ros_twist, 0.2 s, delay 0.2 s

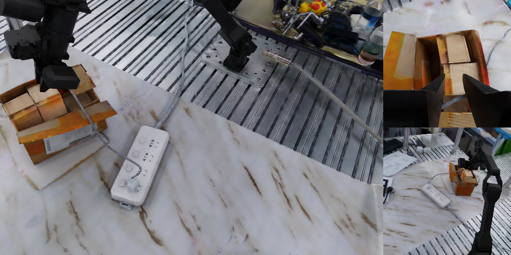R 475 -287 169, 42 -22 -88, -46 -89 0, 25. Camera 762 200 690, -56 -23 -80, -49 87 9

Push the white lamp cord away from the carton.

twist: {linear: {x: -0.041, y: -0.002, z: -0.049}, angular: {x: 0.08, y: 0.16, z: 0.04}}
gripper: {position: 0.022}
